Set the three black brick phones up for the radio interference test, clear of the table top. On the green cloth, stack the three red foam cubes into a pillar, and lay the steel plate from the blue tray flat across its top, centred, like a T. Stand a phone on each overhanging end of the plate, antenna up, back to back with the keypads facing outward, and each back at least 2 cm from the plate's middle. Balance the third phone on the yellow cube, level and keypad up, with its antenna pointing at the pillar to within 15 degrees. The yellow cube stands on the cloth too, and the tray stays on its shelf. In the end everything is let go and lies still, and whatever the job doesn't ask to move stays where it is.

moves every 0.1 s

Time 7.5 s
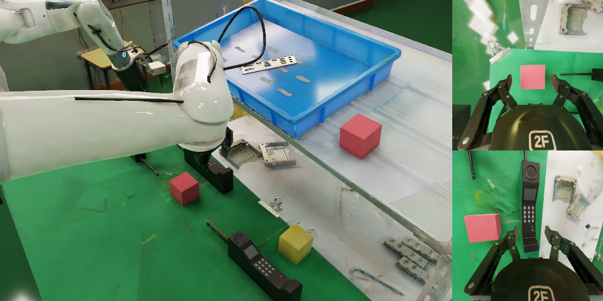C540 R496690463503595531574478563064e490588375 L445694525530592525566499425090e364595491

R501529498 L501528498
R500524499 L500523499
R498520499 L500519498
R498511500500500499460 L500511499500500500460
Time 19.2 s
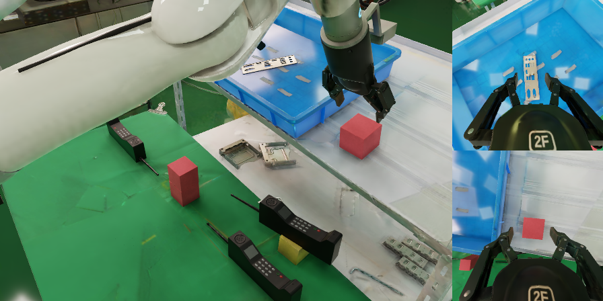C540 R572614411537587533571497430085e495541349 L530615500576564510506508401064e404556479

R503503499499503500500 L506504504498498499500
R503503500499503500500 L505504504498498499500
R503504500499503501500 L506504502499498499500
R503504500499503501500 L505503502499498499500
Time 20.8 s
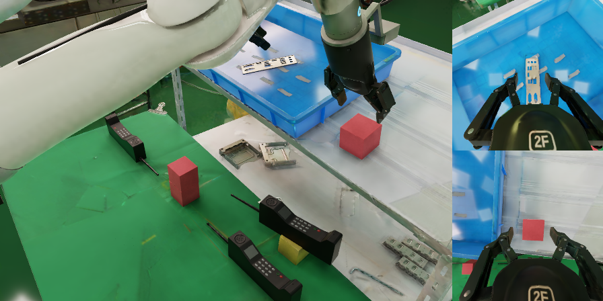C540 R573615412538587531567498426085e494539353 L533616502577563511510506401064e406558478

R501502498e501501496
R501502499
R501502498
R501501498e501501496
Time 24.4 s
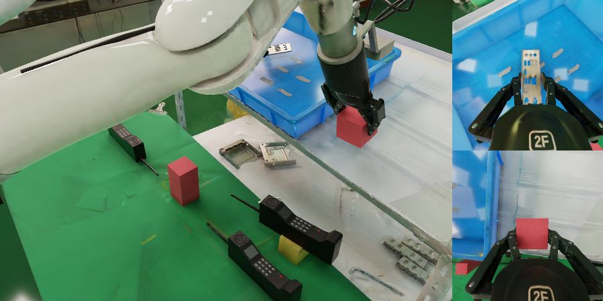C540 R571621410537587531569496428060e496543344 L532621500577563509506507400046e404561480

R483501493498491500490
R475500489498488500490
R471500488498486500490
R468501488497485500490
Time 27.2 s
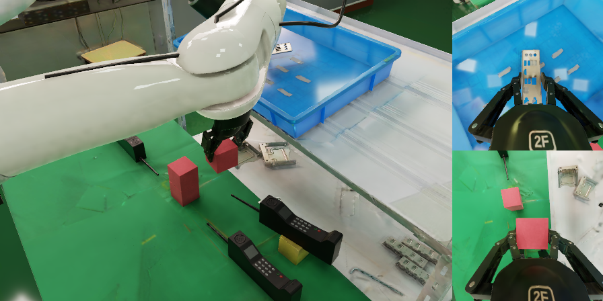C540 R500658434483595527584500554060e499556354 L532621500577563508505507400046e404561480

R488508511500494501490
R490507510501493501490
R490506510500494501490
R491505508500496500490
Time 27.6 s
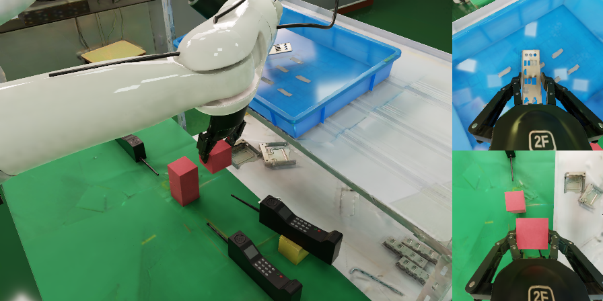C540 R496661438480595525579501561060e498559359 L532621500577563508505507400046e404561480

R493503507500497500490
R495503506500497500490
R495503506500497501490
R494503506500497501490
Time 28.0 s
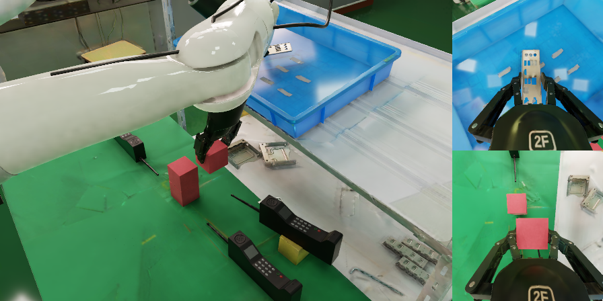C540 R494663440478595523576502565060e497560362 L532621500577563508505507400046e404561480

R494502506501497501490
R496501505
R499500503
R500499502e499495502
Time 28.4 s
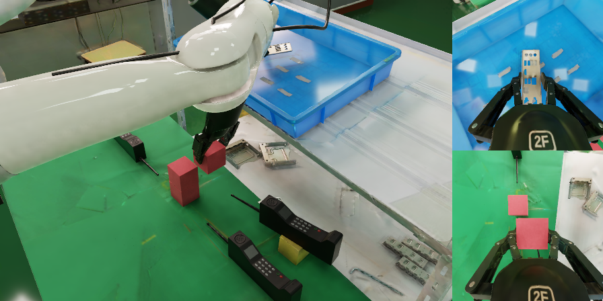C540 R492664441477595523575502566060e497561364 L532621500577563508505507400046e404561480

R500498502e499495502
R501498502
R500498502
R500498502
R500498502
R501498502
R501498502
R501498502
R501498502
R501498502
R501498502
R501498502
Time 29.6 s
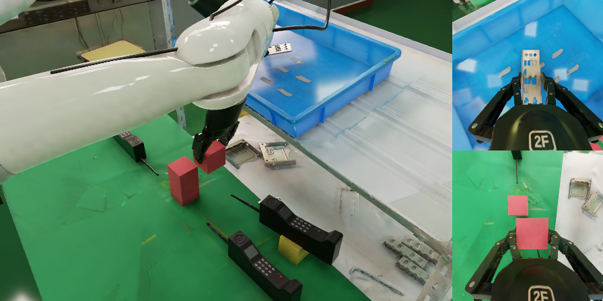C540 R492664441477595523575502566060e497560364 L532621500577563508505507400046e404561480

hold
hold
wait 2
R490502503
R482504505
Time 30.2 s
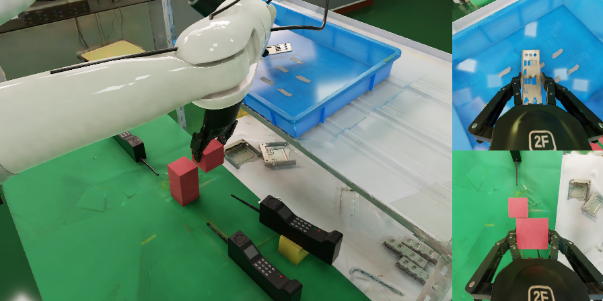C540 R490664442477594524575502566060e497559364 L532621500577563508505507400046e404561480

R474507507
R471509507
R468510508 L496497497500502501490
R470510508499499498490 L492493494500504501490
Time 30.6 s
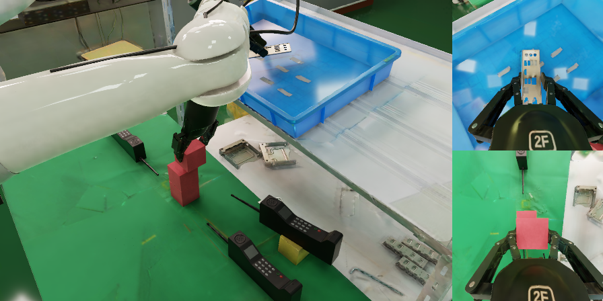C540 R478667445477594524576502565060e496559366 L531620498577563507503507400046e403560480

R478511506 L488489491500505501490
R484513504 L485488491500506501490
R494514500e502511501 L484487490500508501490
R496513498e502513499 L483487489500508501490
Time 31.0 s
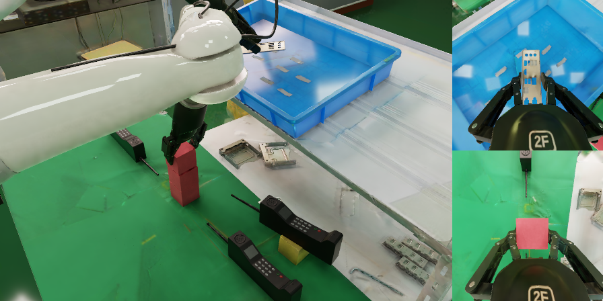C540 R472671447478595523575501566060e495561368 L525616494576565500493508401046e400558482

R499508498500500500526 L482488489500507501490
R500505498500500500526 L482489488500507501490
R500503498500500501521 L482490488500508501490
R501502498500500500506 L482491488500508501490
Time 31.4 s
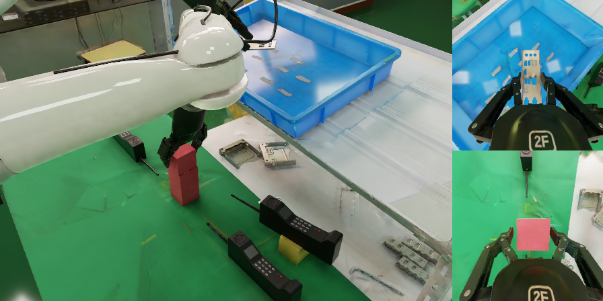C540 R472673447478595524575501567084e496562368 L517612488575566492481509402046e396555483

R501491498 L481493488499507500490
R500480498 L480494487499507500490
R504470495498500498500 L479497487499508501490
R508468490496501497500 L480497487500508500490
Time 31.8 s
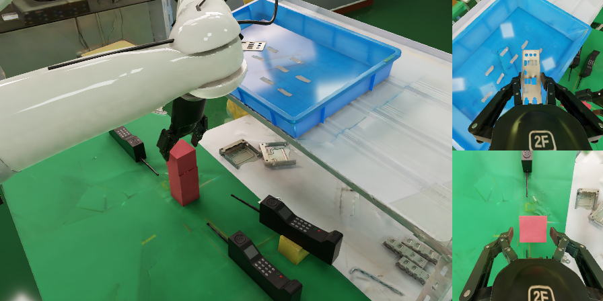C540 R473664445480596522575501566085e495557368 L509610483573566483470509405046e392555485

R514474483495501495494 L481498487499508500490
R518483476493500493494 L480500487499508500490
R521492471492500492491 L480502486499507501490
R521498472493500493494 L480503486500508501490
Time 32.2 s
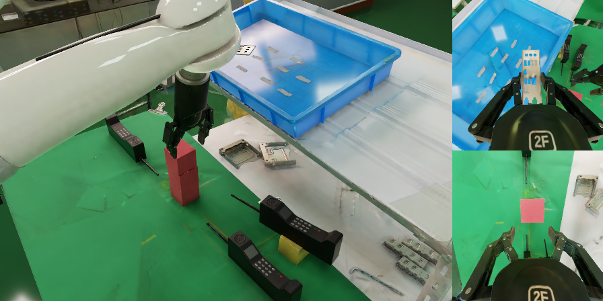C540 R480657437489598513575500566077e492548368 L501609477570567475459509409046e388555487

R523503470493500494493 L480504486500508501490
R523505470493501494500 L480504486499508500490
R523506470494501494494 L480506486499508500490
R523507471494500495500 L480508487499507501490
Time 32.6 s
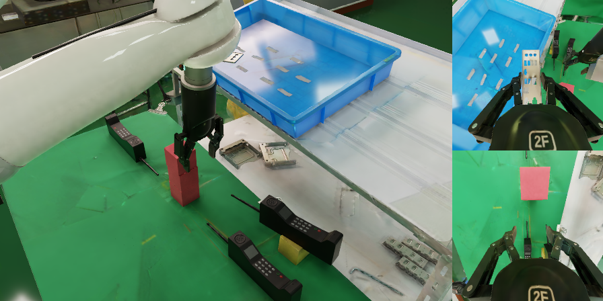C540 R489659425497600505575499566070e492546367 L493611471567567467449508414046e385557489

R524508470493500495494 L481509487499507501490e490500503
R523509471493501495500 L481510487499508501490e491500503
R523510471494501495495 L483511489499507501490
R522510471494500495500 L484512488499507501490
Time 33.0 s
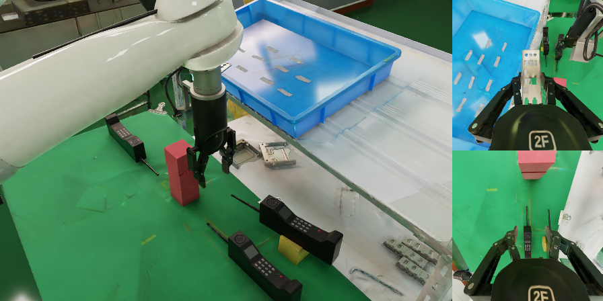C540 R498662415504600496575499566065e493546366 L485615466562567459440508421046e383558490

R522511470494500496500 L484517489500506502490
R521512471494500496500 L486518490500506502490
R522513470493501495500e500498499 L488520491500506502490
R521513471493501495500e499498501 L490522492499505502490
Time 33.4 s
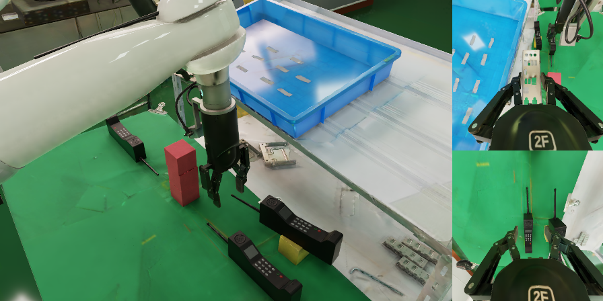C540 R507666403510599488576500565064e493547364 L480622463557569455433507426046e383561490

R521512473494500495500 L493522492499505502490e503503500
R521512473494500496500 L494523493499504503490e505501499
R520514471493500496500 L496522495500503503490
R521515472493501495500 L497522495500503503490
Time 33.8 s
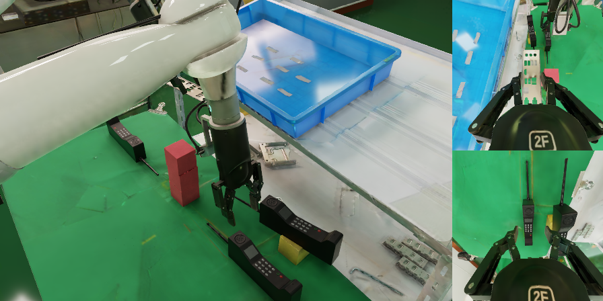C540 R516671393517596479576501565064e494549365 L478630460552570451429504430046e385562490

R520516473493500495500 L497525495500503503490
R518516476493499496500 L496525495500502503490
R511511484495500497500 L497517497
R509511488496500497500 L498516497500502503490e508501497
